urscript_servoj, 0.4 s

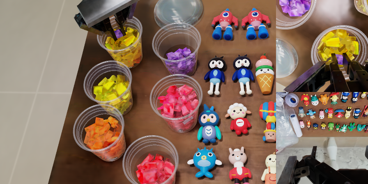R joints -2 -64 -8 -160 -5 126 -6, 346 -365 401, 48 -2 -88, 0 100 -2, 88. L joints 12 21 -16 -124 10 144 -48, 563 257 76, 0 0 -100, -60 80 0, 16. Camera 9 -16 754, 50 25 -83, 14 -97 -21
servoj([-0.0425, -1.1158, -0.1373, -2.7882, -0.0888, 2.1910, -0.1106]) # right
rq_move(1) # right
servoj([0.2008, 0.3693, -0.2762, -2.1639, 0.1750, 2.5212, -0.8436]) # left
rq_move(207) # left

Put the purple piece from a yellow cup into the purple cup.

rq_move(0) # right
servoj([0.2073, 0.2959, -0.2947, -2.1676, 0.1382, 2.4554, -0.8259]) # left
rq_move(254) # left
